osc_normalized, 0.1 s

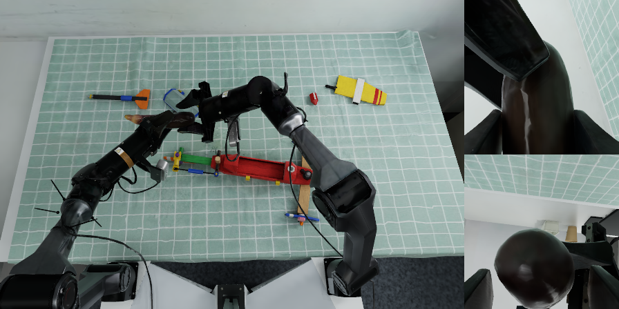R 360 113 249, 2 85 -53, -99 -6 -14, 57. L 358 150 243, 75 -63 -18, -4 23 -97, 40. Camera 6 0 928, 36 -1 -93, -2 -100 0

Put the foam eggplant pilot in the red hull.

[-0.003, -0.002, 0.001, 0.000, 0.000, 0.000, -0.13, 0.000, 0.000, 0.000, 0.000, 0.000, 0.000, 0.30]
